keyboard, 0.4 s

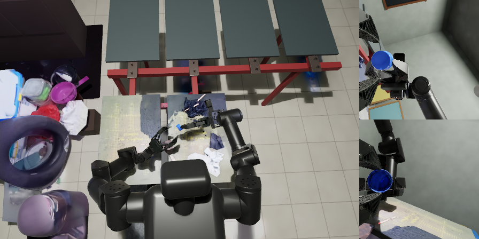R 15 1173 329, -97 -1 -24, -8 95 31, 39. L -22 1177 309, 78 -25 57, 62 30 -72, 61. Camera 1337, 1 95 31, 100 -1 0

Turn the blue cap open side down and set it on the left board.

R> a2 r2 x19 L> d12 r2 w9
